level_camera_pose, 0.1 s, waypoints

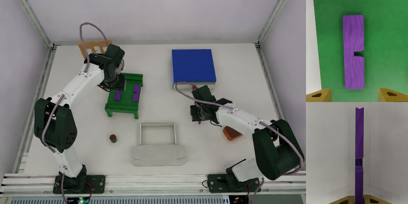R 192 907 460, -5 90 42, 100 1 9, 5. L -164 812 540, 3 96 29, 99 1 -12, 33. Camera 954, -1 87 50, 100 1 0
R548727365495590542600501509005 L459703385503596529599501488033

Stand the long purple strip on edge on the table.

R548727365496591542600500508000 L458707382501599515599500488033
